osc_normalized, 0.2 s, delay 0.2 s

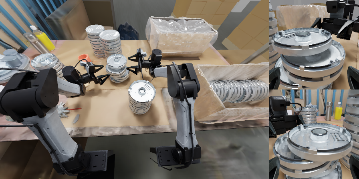R 531 1 136, 11 99 0, 99 -11 2, 98. L 477 164 122, 51 -86 -1, -86 -51 2, 97. Camera 52 2 548, 54 -5 -84, -6 -100 3

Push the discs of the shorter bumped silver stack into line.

[0.008, 0.029, -0.014, -0.012, 0.018, -0.013, -1.00, 0.022, -0.044, -0.007, -0.005, -0.007, 0.026, -1.00]
